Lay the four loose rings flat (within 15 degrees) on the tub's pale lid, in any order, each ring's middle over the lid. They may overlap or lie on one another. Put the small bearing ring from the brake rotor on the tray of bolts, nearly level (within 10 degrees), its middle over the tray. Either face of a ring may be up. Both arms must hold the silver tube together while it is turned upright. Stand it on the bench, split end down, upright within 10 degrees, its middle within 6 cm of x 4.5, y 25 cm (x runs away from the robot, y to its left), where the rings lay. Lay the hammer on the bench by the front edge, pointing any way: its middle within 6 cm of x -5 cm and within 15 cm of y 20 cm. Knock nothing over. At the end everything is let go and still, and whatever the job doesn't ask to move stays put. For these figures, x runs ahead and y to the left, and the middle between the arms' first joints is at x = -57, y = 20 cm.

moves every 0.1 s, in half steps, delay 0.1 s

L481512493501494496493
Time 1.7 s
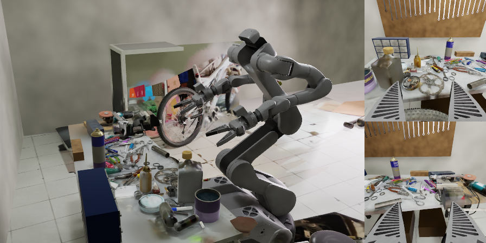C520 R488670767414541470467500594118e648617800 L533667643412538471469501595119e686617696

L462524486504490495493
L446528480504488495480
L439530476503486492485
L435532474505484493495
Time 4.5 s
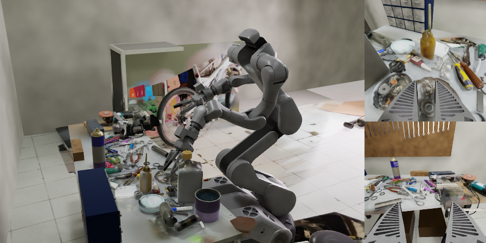C520 R488670767414541470467500594118e648617800 L481700624450567446427500568043e601663689

L489504496503496499500e481498482
L490502492501496498500
L493500495
L496498501
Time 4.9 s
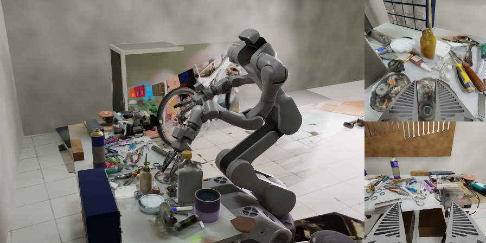C520 R488670767414541470467500594118e648617800 L479701624452569446425500566043e597663687

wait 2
L500504500
L501508498
L501512498
L500510500
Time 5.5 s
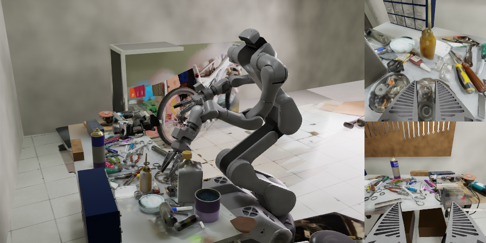C520 R488670767414541470467500594118e648617800 L479702623452569445425500566043e597663687

L500512500
L500512500
L503514499
L501510498e509504486
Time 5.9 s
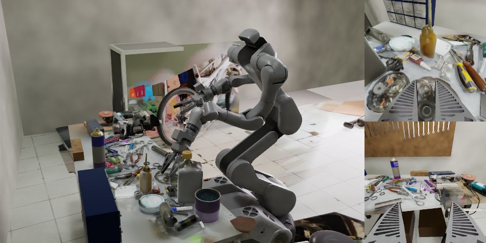C520 R488670767414541470467500594118e648617800 L479704623452569445425500566043e598663687

L500510500e509504486
L501510498
L500512500
L500510500
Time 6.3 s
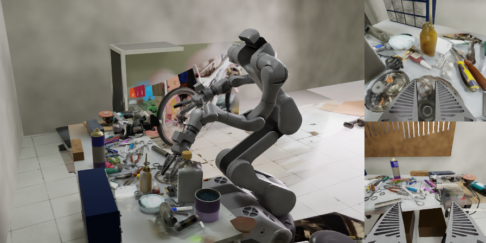C520 R488670767414541470467500594118e648617800 L479706623453569445425500566043e599663685

L499508502
L499506502
L499506502
L499504502
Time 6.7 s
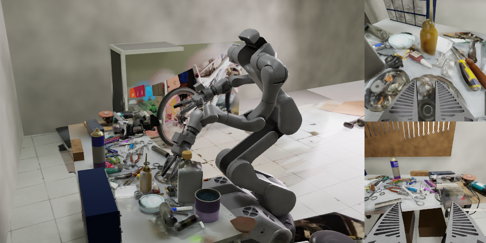C520 R488670767414541470467500594118e648617800 L479707623453569445425500566043e599664685

L499504502
L499506502
L499506502
L500500500
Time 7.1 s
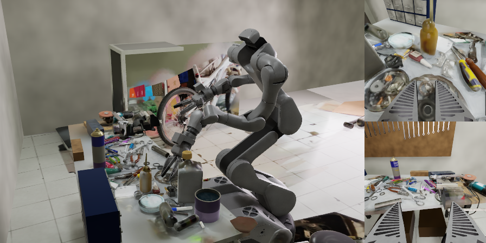C520 R488670767414541470467500594118e648617800 L479708623452569445424500565043e599664685

hold
hold
hold
hold
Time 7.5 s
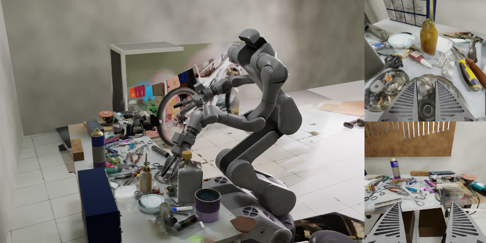C520 R488670767414541470467500594118e648617800 L479708623452569445425500566043e599664685

L500502500
L500502500500500500492
L500502500500500500492
L500502500500500500484
L501502498500500500484
L501502498500500500486
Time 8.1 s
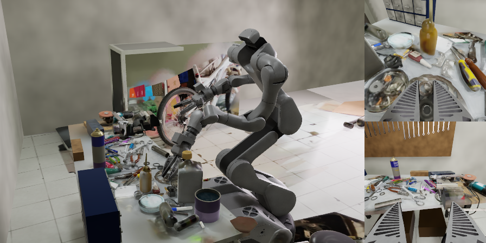C520 R488670767414541470467500594118e648617800 L479708623452569446425500566031e599664685

L500502500500500500488
L502502501500500500492
L502502501500500500492
L500502500500500500492
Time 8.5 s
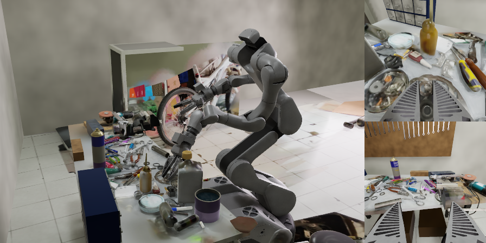C520 R488670767414541470467500594118e648617800 L479708623452569445425500566030e599664685

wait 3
L502484501
L503466499497500501490
L519456482
L538460467497500503490
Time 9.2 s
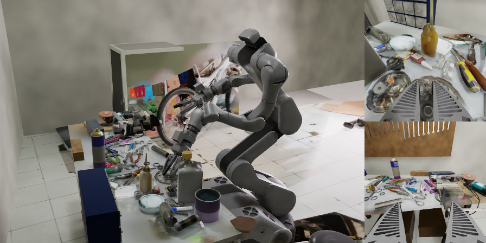C520 R488670767414541470467500594118e648617800 L480704622452568445425500566030e600664685

L536476471
L534494476
L532502476497500501490
L530506475
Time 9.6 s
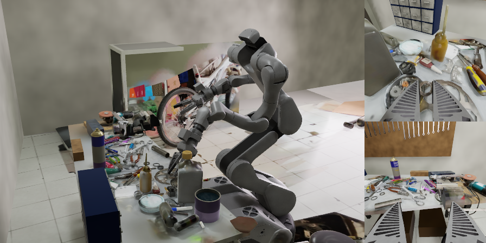C520 R488670767414541470467500594118e648617800 L488700615451567444425500566030e605665683

L525504479
L519500483
L510498491
L508502495
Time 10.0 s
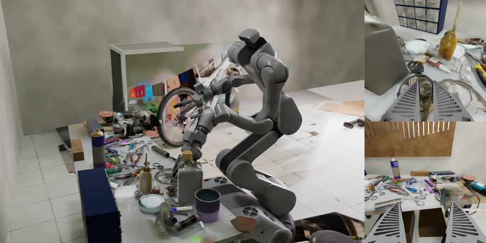C520 R488670767414541470467500594118e648617800 L491701612451566443424501565030e609665682

L508504495e519500490
L509504493e519500488
L509502488
L508502490
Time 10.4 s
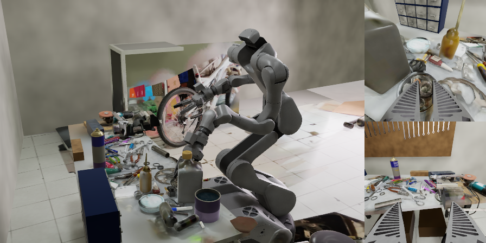C520 R488670767414541470467500594118e648617800 L493703611451567443425501566030e612665680

L507502492
L504500495
hold
L498496499
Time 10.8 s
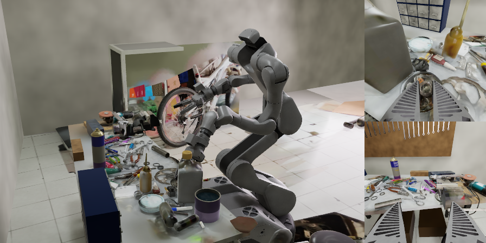C520 R488670767414541470467500594118e648617800 L495704610452567443425501566030e613665679

L498496499
L498496499
hold
hold
hold
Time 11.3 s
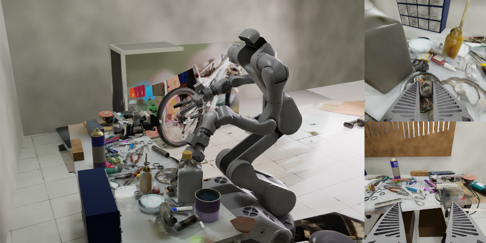C520 R488670767414541470467500594118e648617800 L494703610451566443424501566030e613665679

hold
L500500500499502502514
L500500500499502502510
L503502499500500500507
hold
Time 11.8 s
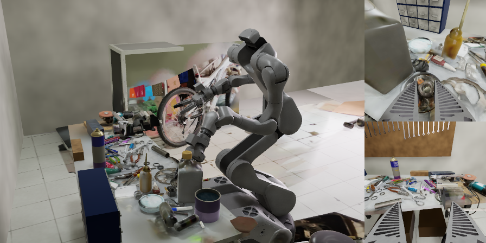C520 R488670767414541470467500594118e648617800 L495703610450566443425500566039e614665679

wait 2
L497476503500508500500
L494454506499514502500
L477456528497520503500
L463472548497524503500
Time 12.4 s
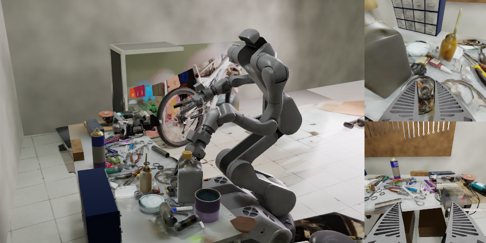C520 R488670767414541470467500594118e648617800 L492697612445565447431499572039e615665676

L462484552497522501500
L463494550497520501500
L456498556499520502500
L456502556499520504500
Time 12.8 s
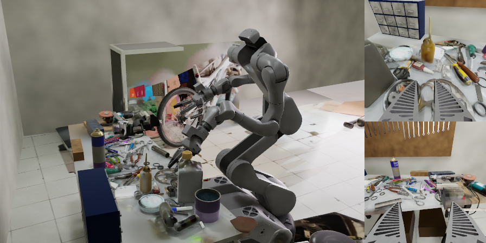C520 R488670767414541470467500594118e648617800 L485695622438564455441499581039e615665673

L469500538499512504500e501496475
L472502537497512501500
L462502546497516501500
L454500556499518504500
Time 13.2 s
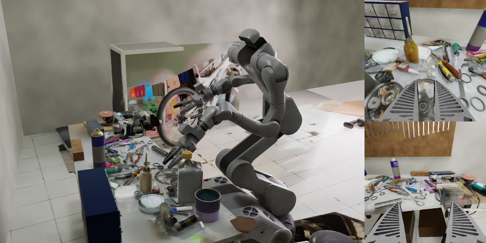C520 R488670767414541470467500594118e648617800 L477695632432562461450499587039e615664669

L470500536499512502500
L471500534497512501500
L459500549497518501500
L455500554497518503500
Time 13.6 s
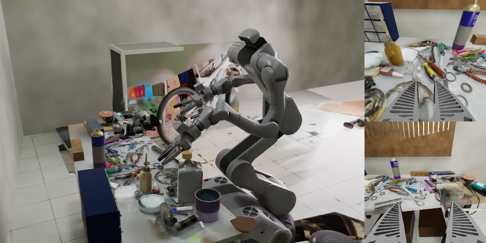C520 R488670767414541470467500594118e648617800 L470695642427561469460499592039e612664665

L469498531499512504500
L469502533499512502500e484492473
L459504547499516502500
L454504551497518503500
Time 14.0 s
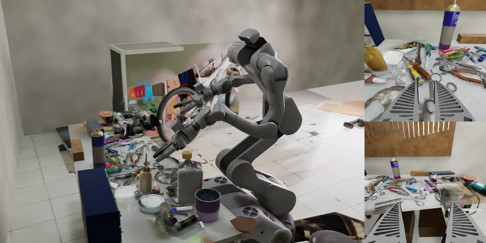C520 R488670767414541470467500594118e648617800 L463696652423560477470499595039e609662661

L469500531497510503500
L474506525498510499500
L471514532499514497500
L471516532499514497500
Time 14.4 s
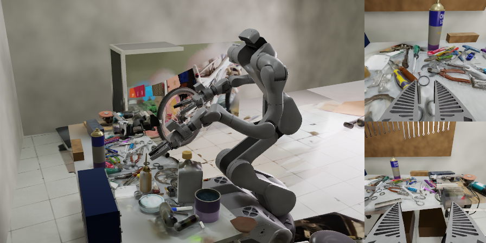C520 R488670767414541470467500594118e648617800 L456698660421559484480500598039e604661658

L478514526501512498500
L482508521501508498500
L487504512
L490506511501506498500
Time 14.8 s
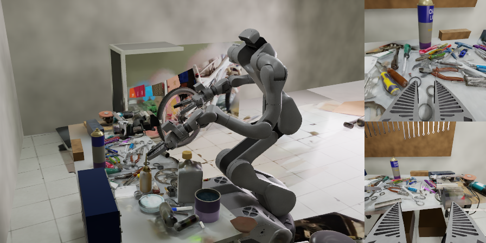C520 R488670767414541470467500594118e648617800 L452700664421561489486500599039e600660655

L493510512501506496500
L494510511499506496500
L493510512499506497500
L495508509501504498500
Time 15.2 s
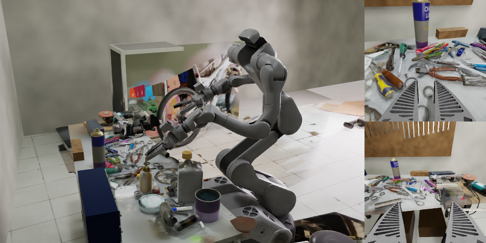C520 R488670767414541470467500594118e648617800 L450702667422562492490500600039e597659654

L495508509501504498500
L493506508501504498500
L495506507
L499504504
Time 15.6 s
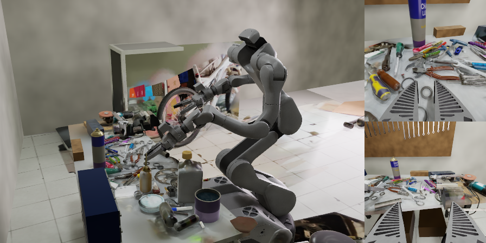C520 R488670767414541470467500594118e648617800 L449703668423563494492500600039e596658653

L501502503e497496490
L501502503e497496490
hold
hold
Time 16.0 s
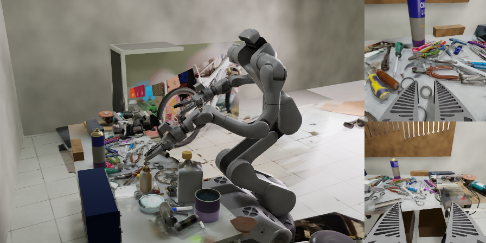C520 R488670767414541470467500594118e648617800 L449703668423563494493500600039e595658652

hold
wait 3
L502504501
L502510501
L502514501
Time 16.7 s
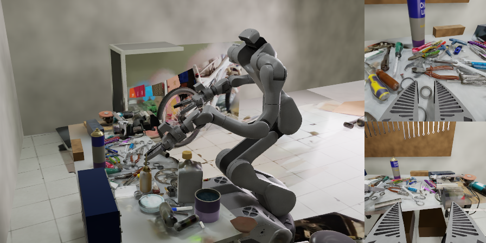C520 R488670767414541470467500594118e648617800 L449703668423563494493500600039e596658652

L504512501
L504512499
L504514501
L504516501
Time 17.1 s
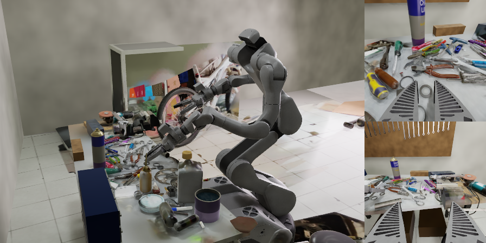C520 R488670767414541470467500594118e648617800 L449705668423563494493500600039e596658652

L502512501
L503512499
L503512499
L503514499
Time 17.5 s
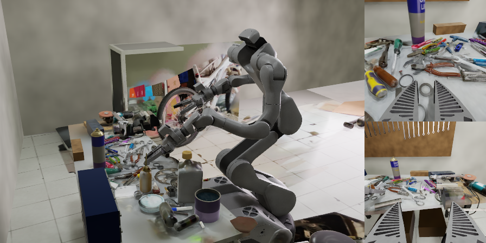C520 R488670767414541470467500594118e648617800 L449708668423563494493500600039e596658652

L502512501
L502510501
L502506501
L502506501
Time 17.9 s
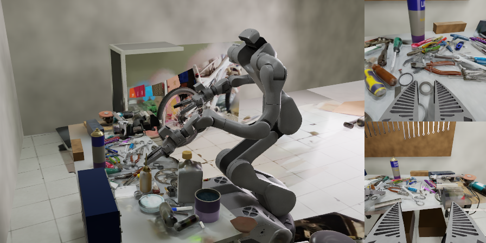C520 R488670767414541470467500594118e648617800 L449709668423563494493500600039e597658652

L502506501
L502508501
L504508499
L504508499
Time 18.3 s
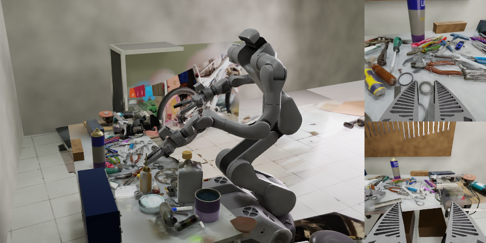C520 R488670767414541470467500594118e648617800 L449709668423563494493500600039e597658652

L500500500
hold
hold
hold
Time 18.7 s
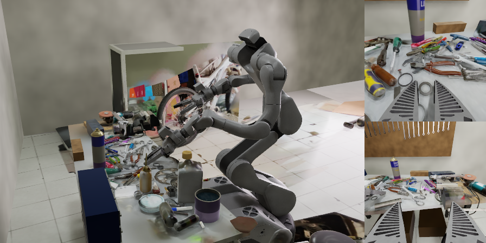C520 R488670767414541470467500594118e648617800 L449709669422563495493500600039e596658652

L503504499
L501504498
L501502498500500500495
L501502498500500500495
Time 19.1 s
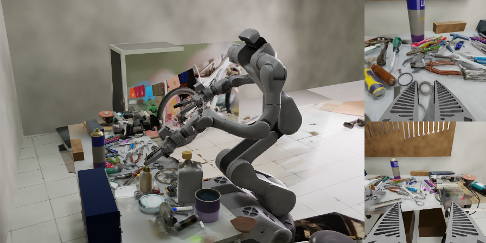C520 R488670767414541470467500594118e648617800 L449709669423563495493500600038e596658652

L500502500500500500492
L502502501500500500492
L501502503502500501492
L501502503502500501492
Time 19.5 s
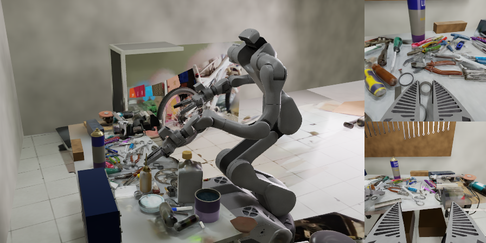C520 R488670767414541470467500594118e648617800 L449709668423563494493500600030e596658652

L501502503500500500495
L501502503500500500495
L501502503500500500506
hold
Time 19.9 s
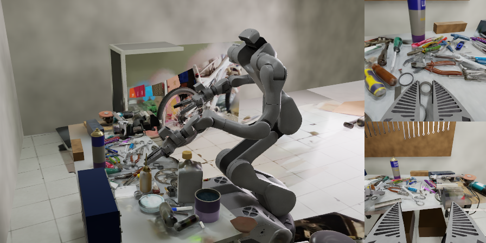C520 R488670767414541470467500594118e648617800 L449709668422563494492500600030e597658652

hold
hold
L500478500499498504500
L500454500499498508500
L509432476498488512500
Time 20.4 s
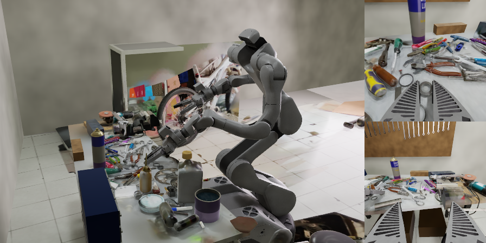C520 R488670767414541470467500594118e648617800 L449707669421561494492500600030e598658652

L520424450498478512500
L528448442500476506500
L527472437501478503500
L527482437502478501500
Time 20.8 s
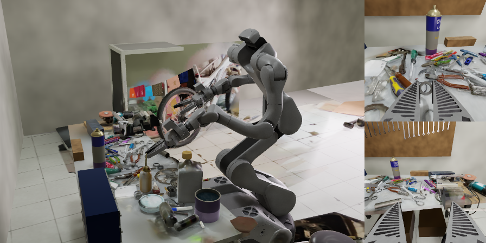C520 R488670767414541470467500594118e648617800 L453695658419556482478500598030e602660656

L518488462503486499500
L518488462503486499500
L523484442502480501500
L527482437502476501500
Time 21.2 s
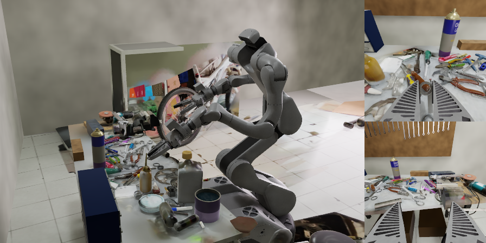C520 R488670767414541470467500594118e648617800 L457692647422557473466499594030e604661659

L518488462502486501500
L517486459502486501500
L524484441502480501500
L526482435502478501500
